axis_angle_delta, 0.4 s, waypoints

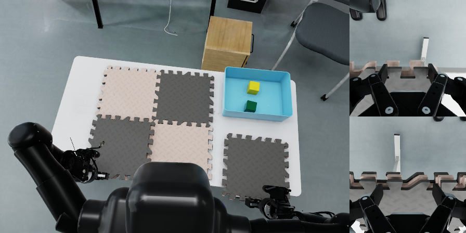R 136 -393 43, 26 0 -96, 1 100 0, 85. L 162 333 34, 5 0 -100, -1 100 0, 72. Camera 31 -15 1219, 36 2 -93, 11 -99 2

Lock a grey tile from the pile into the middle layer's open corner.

right position: 0.0 0.0 0.0; rotation: 0.02 0.97 -0.23 0.1; gripper: 8.5
left position: 0.2 0.0 0.0; rotation: 0.33 0.59 0.74 0.1; gripper: 6.0
